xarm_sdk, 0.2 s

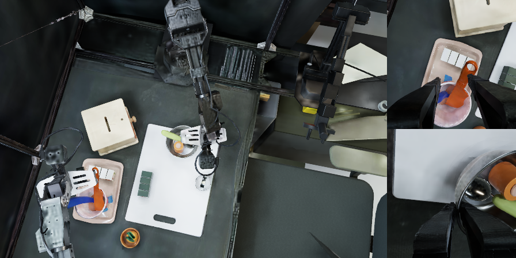R -127 -162 70, 15 2 -99, 95 27 15, 2. L 200 50 262, 17 -43 -89, -91 -41 2, 29. Camera -154 107 1286, 4 -24 -97, -98 -20 1
right.set_servo_cartesian([-127.1, -162.0, 69.6, 171.2, 1.3, 105.8])
right.set_gripper_position(34)
left.set_servo_cartesian([200.2, 50.0, 261.7, 178.7, -27.7, -65.2])
left.set_gripper_position(401)

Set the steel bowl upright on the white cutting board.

right.set_servo_cartesian([-124.7, -139.6, 66.8, 171.2, 0.4, 105.9])
right.set_gripper_position(0)
left.set_servo_cartesian([200.2, 50.0, 261.7, 178.7, -27.5, -65.2])
left.set_gripper_position(417)
